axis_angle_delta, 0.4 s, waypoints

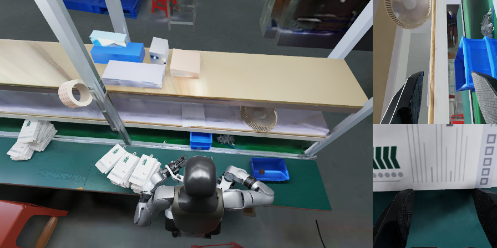R 144 -170 13, -13 6 -99, 45 89 0, 57. L 213 59 198, 65 -76 0, -1 0 -100, 47. Camera -176 48 1125, 55 2 -83, 6 -100 2

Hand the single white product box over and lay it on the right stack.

right position: -1.6 1.0 -0.2; rotation: -0.02 0.11 0.99 2.7; gripper: 5.8
left position: 0.0 0.0 0.0; rotation: -0.31 -0.91 -0.26 0.1; gripper: 4.6
